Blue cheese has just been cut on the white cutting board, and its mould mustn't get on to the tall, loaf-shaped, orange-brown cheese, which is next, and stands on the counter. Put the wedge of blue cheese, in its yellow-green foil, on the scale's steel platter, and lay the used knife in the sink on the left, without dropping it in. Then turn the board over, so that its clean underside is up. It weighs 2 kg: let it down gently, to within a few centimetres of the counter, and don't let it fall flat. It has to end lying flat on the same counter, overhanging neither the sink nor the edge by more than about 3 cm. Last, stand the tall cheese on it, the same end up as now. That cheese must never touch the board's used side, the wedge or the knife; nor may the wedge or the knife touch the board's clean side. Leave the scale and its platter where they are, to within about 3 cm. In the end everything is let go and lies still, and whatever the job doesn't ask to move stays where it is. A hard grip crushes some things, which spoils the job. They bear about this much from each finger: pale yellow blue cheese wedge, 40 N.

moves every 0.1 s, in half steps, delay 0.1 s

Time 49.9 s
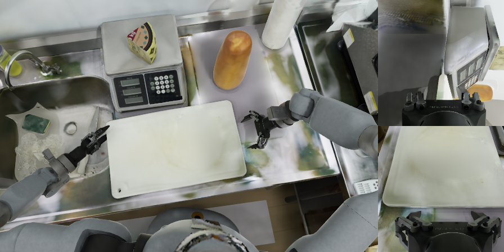C572 R553783337448585491484500599103e620656287 L423786346567520571513402514062e368692250

R499498513473538517500e525542492
R500494518464550523500e534556488
R502484524458554529500e539564480
R503474530457554533500e538564479
R510466535461550534500e533558476
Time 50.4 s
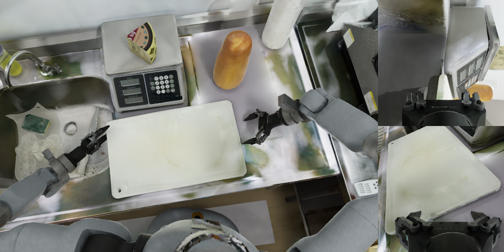C572 R552779341428569491518531593103e626666285 L423786346567520571513402514062e368692250

R513466530468540530500e525544477
R513478521482524521500e517528486
R506494509494510508500e507514494
hold
hold
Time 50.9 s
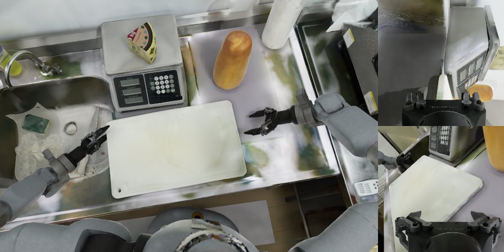C572 R554774346416554498532552579103e631675281 L423786346567520571513402514062e368692250

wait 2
R498498499495502503500e500508500
R490496500483512514500e500524502
R485490506467522526500e500542502
R486486510456528537500e502560500
R493476524453534546500e501570496
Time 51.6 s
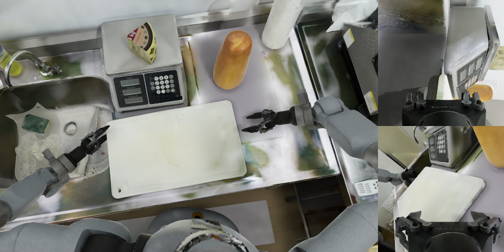C572 R550771346409541500531570565103e631680281 L423786346567520571513402514062e368692250

R506472534454534548500e502570491
R519472537460532547500e502564489
R525476537470526538500e502552489
R522488522481516523500e500532492
R511494512492508510500e499514496
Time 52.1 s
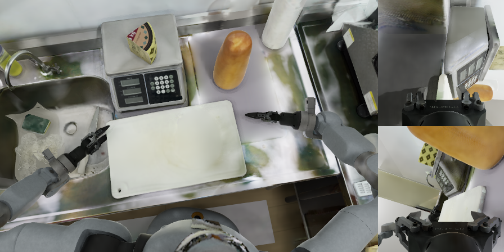C572 R552763354402506517511595530103e631695279 L423786346567520571513402514062e368692250

R505498503
R502498501
R502496501
hold
hold
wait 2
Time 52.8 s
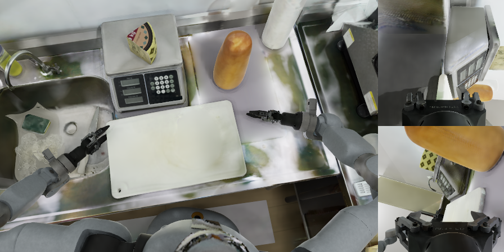C572 R553763355402503519509596527103e632696279 L423786346567520571513402514062e368692250

hold
hold
L502500501500500500483
L505500505500500500483
L506500509500500500488
L508500508
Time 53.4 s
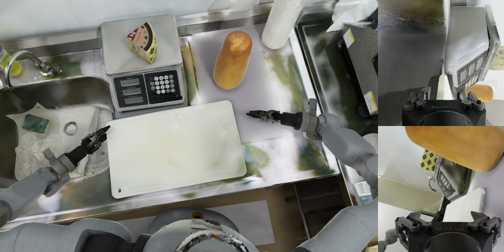C572 R553763355402503519509596527103e632696279 L424786346567520571514402514048e368692250

L508500506
L508500506
L508500506
L505500503502500500460
L502500500501500498460
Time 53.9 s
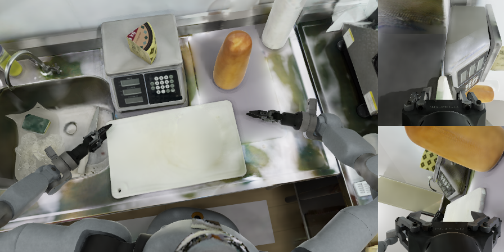C572 R553763355402503519509596527103e632696279 L425786348567520571514402514040e368693250

L500502500500500498465
L499496502500500500478
L499496502500498500478
L500498502500500500478
L501498504
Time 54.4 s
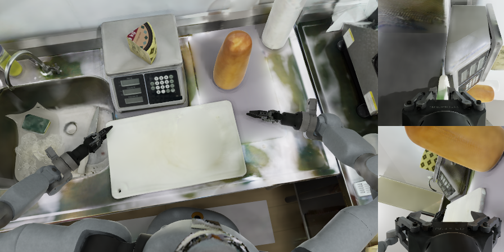C572 R553763355402503519509596527103e632696279 L425787348567520571514402514023e368694249

L500498502
hold
hold
L500486500506502501490
L502474500511504502490
L502466500513504501490
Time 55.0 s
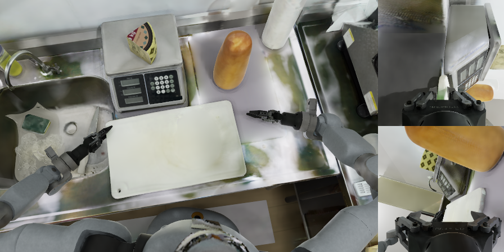C572 R553763355402503519509596527103e632696279 L425786348568519571514402512022e368693250

L502464500513504501490
L502464501513506501490
L502464501513506503490
L500474502509502502482
L502476500509502502483
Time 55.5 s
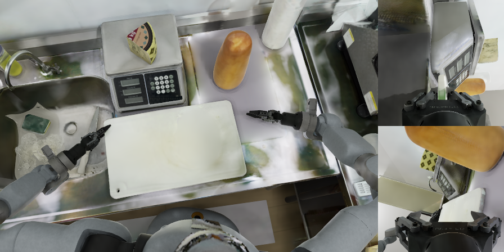C572 R553763355402503519509596527103e632696279 L425778347570513570517401502018e368689252

L501468498513504501483
L501464498515506501490
L501466498513506503490
L501466496513506503490
L503464495513504503490
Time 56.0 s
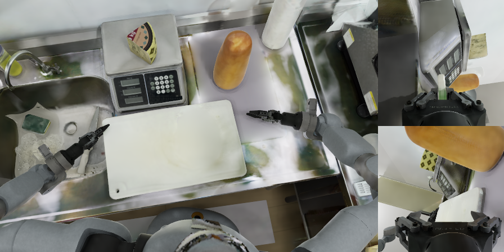C572 R553763355402503519509596527103e632696279 L426772346573509568519402493017e368685254

L501476498509502502490
L503476497509504502490
L502470493513506501490
L502464493513506503490
L502466491513504503490
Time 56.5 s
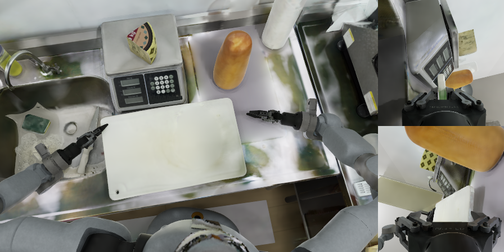C572 R553763355402503519509596527103e632696279 L426766344575505566521404484017e369681257

L504466493513504503490
L504466491513504501490
L503476495508504500490
L502476493509504502490
L503470489513504503490
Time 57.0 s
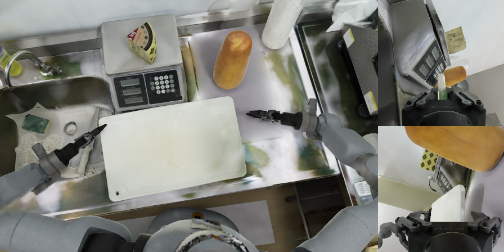C572 R553763355402503519509596527103e632696279 L426760342577501564523406475017e370676261

L503466489513506503490
L503470487513506503490
L503468487513506503490
L503468487513504503490
L504476493509502502490e500490492
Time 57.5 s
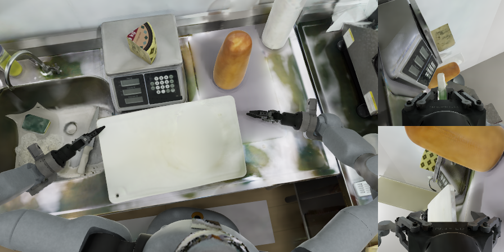C572 R553763355402503519509596527103e632696279 L427754338579498561525410465017e371671264

L502486500e497500486
L502492501
L502494501
L500494502
L502494501
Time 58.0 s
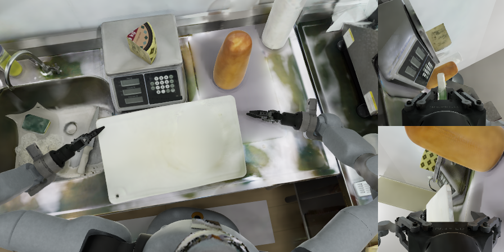C572 R553763355402503519509596527103e632696279 L427752338579497561525411463017e371669263

L502494501
L500496502
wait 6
R488502503500500500460
R479504507500500500460
R472504505500498500460
R472504503500498502477e478486530
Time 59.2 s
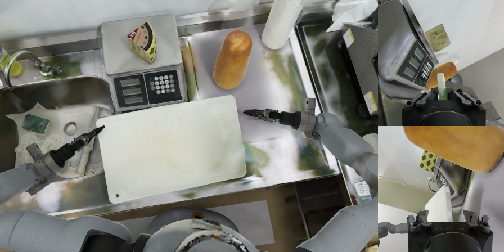C572 R551763356402503520509596527068e631696280 L427751338580497560525411462017e371670263

R474504504500500502489e477482532
R477508499
R484504500
R484502500
R484502500e486490518
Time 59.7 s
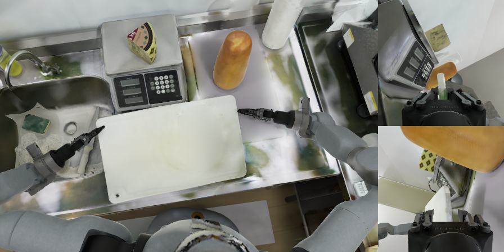C572 R547764357402503520508596527052e627695284 L427751338580497560525411462017e371670263

R484500502e482488521
R483502498
R485502499
R485502499
R485502499
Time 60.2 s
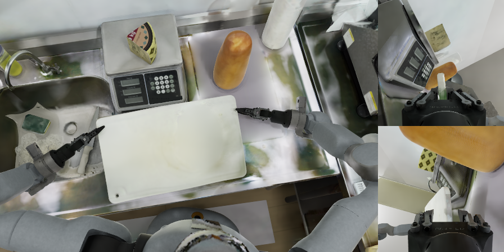C572 R544764358402503520508596527052e625693287 L427751338580497560525411462017e371670263

R486502501
R486502501e485494516
R486502501e485494516
R485504499
R486502501498498500500
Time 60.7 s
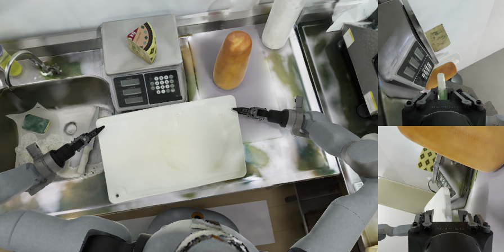C572 R542764359402502520508596527052e623693289 L427751338580497560525411462017e371670263

R485502499
R490502500
R494502499500500500460
R494502499500500500460
R496502499500500500460
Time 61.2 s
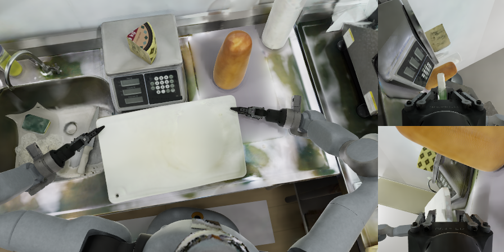C572 R540764359402502519508596527031e622693290 L427751338580496560525411462017e371670263

R495500497500500500478
R495500497500500500479
R495500497500498500479
R495500497
R498500499
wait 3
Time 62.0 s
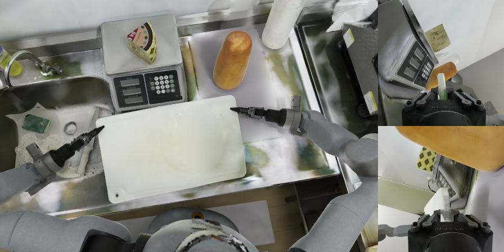C572 R540764359402503519508596527022e622693290 L427751338580497560525411462017e371669263

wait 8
R498488500504500501490 L502490501500502498490
R500476502510498500490 L503482503501504496490
R503468505515498501490 L503474505501504496490
R504464507515498501490 L503472505501504496490
R504466507513498501490 L503476503
R504464509515500501490 L505476503504502499490e497494488
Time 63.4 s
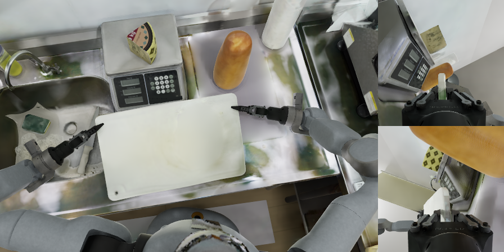C572 R540760359402502518508593535022e623691289 L428747339581494559522410461016e371668263

R506462509515500503490 L505476503509504502490e496496484
R507460511515500503490 L503476503511504503490
R505460511517498502490 L503478503511502503490
R505458511517498502490 L503478503509502504490
R504468509511500502490 L502488501505502503490
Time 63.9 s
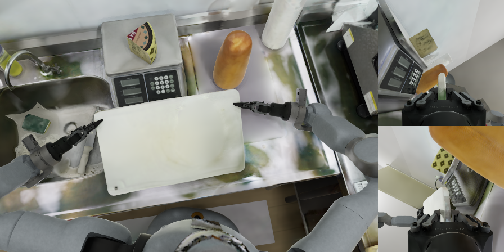C572 R541753360401500516507588546022e624688289 L429740341582490556523415453016e371666262

R505466511511500502490 L502488501507502504490e497498486
R505460511515500503490 L502484501510504506490e496498484
R505456513519500502490 L503480503511502503490
R505456511517500502490 L503482503510502506490
R505458511515500503490 L501484504510502506490
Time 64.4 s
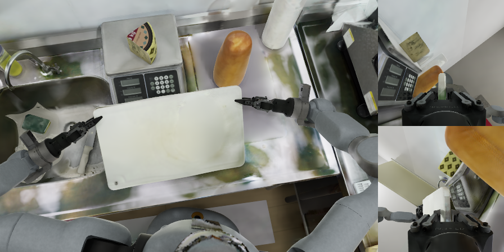C572 R542748362401499515507583556022e625685288 L430735342583488554524420445017e371665260

R505456511517500502490 L501482504510502506490
R507454511519500502490 L503482505512502505490
R507452513519500502490 L504480507512504505490e496504482
R507454513519500502490 L502480508512502505490e495506481
R504462509515500503490e508500492 L499488506509500504490
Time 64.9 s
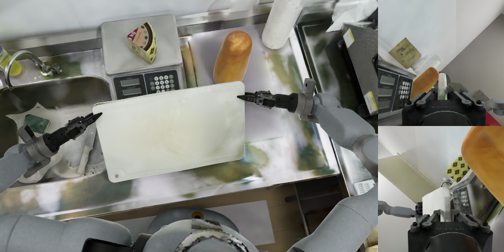C572 R543741363401498514507574567022e626682287 L431729343585486550526428435017e371663258

R506462509515500503490e508502492 L501490506510500506490
R507458513519500504490 L502486508512502507490
R508454515521500503490 L502480510514502507490
R506454515521500501490 L500480510514500507490
R507454513521500501490 L500482510514500507490
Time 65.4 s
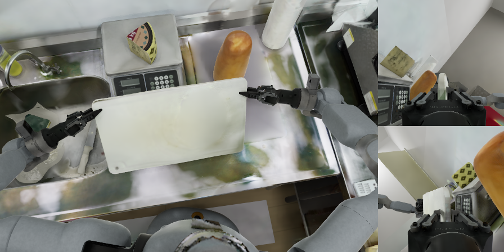C572 R544735364401497512507564576022e627682286 L432724345586484548528438427018e370664257

R510452514523500501490 L503482512516500506490e494512485
R510452514525500500490 L501482514516500508490e494516483
R505460513519500502490e508500492 L498490511512500505490
R507460513521500501490e508502492 L499490513514500507490
R510456516527502502490 L502488516518498508490
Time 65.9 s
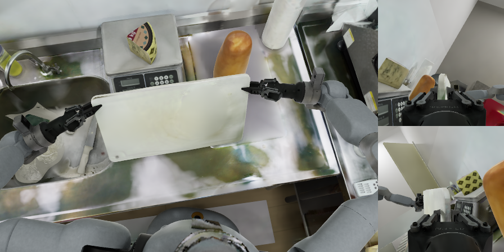C572 R545729365400497509507550586022e627680286 L433719346588482544530451418019e370665254

R510456516525502502490 L502484518518498508490
R510458516529502501490 L501488520520498507490
R512456518535502500490 L501490522527498510490
R512462518529502499490 L501494520523498509490
R510470514521502501490 L498496519514498505490
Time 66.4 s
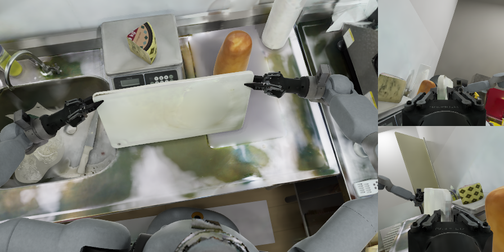C572 R547723367400497508507528596022e628679285 L435715349590480539533471410020e369669254

R507476513519504502490 L496498517511496503490
R507476513518504500490 L496498517512496505490
R507478513516502500490 L498498517512496505490
R507480513516502500490e505508495 L498498517511496503490
R507482513516504500490e505508495 L496500519511496503490
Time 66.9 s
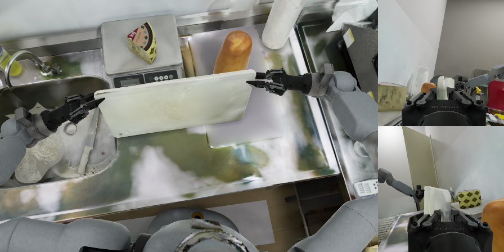C572 R548721369400498508508515599021e628679285 L436715351591479536533484407020e369673255

R509482512519504502490 L496500519513496503490
R510484514519504502490 L498500519513494503490
R508486515515504501490 L498500517511494503490
R505486511509504502490 L495500515504496501490
R504486509 L493500512
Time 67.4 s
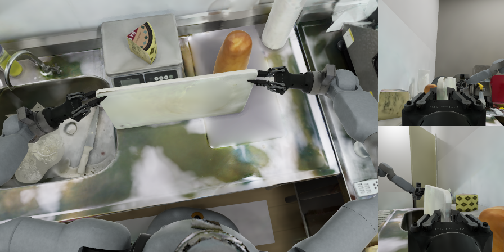C572 R549720370400498509509503600022e628680284 L436715353591479535535495406021e369676255

R504486509 L494498510
R504486509 L494498510
R504486509 L494498510
R504488507 L494498510
R504488507 L496498507
R504490507 L495498505
R505492505 L497500505
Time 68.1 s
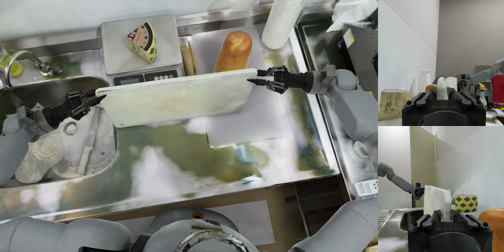C572 R549720370400497509509501600022e628680284 L436715354591478536535495407021e368677255

R505494505 L497500503
R505496503
R505496503
R505496503
R505498503
R505498503
R505498503
R505498503
R505498503
R505498503
R505498503
R506502492506500492490 L502506491504500509490
R508508484511498485490 L506512480508500517490
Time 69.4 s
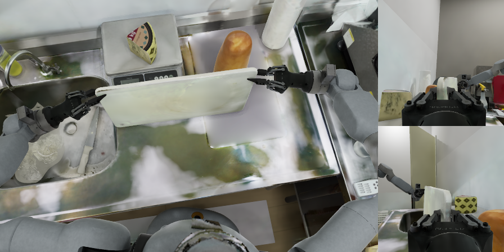C572 R549719370401497510510500600022e629680284 L436715354591479536536495407022e369676255

R510514475514496480490 L510518473509502520490
R507514480509496486490 L509516477504502516490
R505516476508496484490 L510520473502502516490
R503522470512496481490e519488475 L510524467505502521490
R504526466511494479490e522492470 L513528460506504523490e502470475
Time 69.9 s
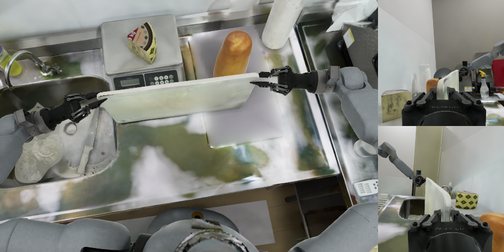C572 R551719367401509509508487599021e631674280 L437715351593489536537509407022e369667253

R504526464511494479490 L513530458506504523490e498488457
R502528465511494477490 L512528456506504523490
R501530463511494477490 L512528456504504524490
R499528471505496485490e513500478 L510526467501504514490
R499528469503496487490e515506478 L510524467501504512490e499502469
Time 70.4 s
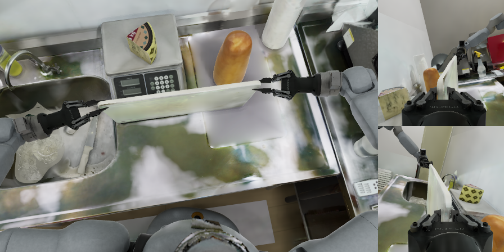C572 R552720361403523509502474597020e636668273 L438717344593504536534523409021e370661243

R500530465506496484490 L512526462502502516490
R501532461507494480490 L512528456504502518490
R499532463506494482490 L513526460504502518490e503496460
R499532463506496484490e516504472 L513526462502502518490
R499532461508496482490e518506465 L513526460502502518490
